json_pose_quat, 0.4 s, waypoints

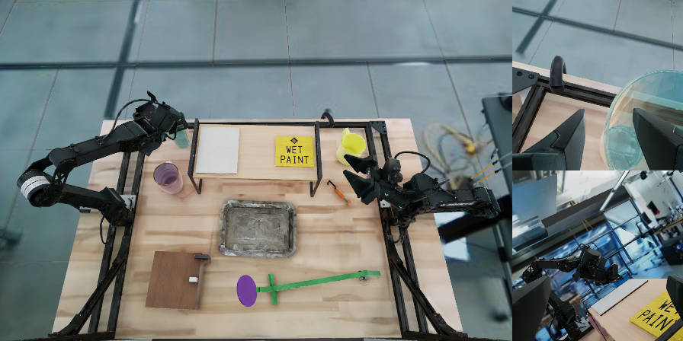R 74 -251 264, 44 84 31, 82 -25 -51, 81. L 291 323 147, 73 15 -66, 28 -96 9, 34. Camera -300 -7 1038, 42 1 -91, 0 -100 -1
{"right": {"position": [0.074, -0.251, 0.264], "rotation": [0.594, -0.569, -0.151, -0.548], "gripper": 0.081}, "left": {"position": [0.291, 0.323, 0.147], "rotation": [0.017, -0.900, -0.145, -0.411], "gripper": 0.034}}

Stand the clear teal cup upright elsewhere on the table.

{"left": {"position": [0.278, 0.321, 0.157], "rotation": [0.018, -0.902, -0.145, -0.406], "gripper": 0.035}}
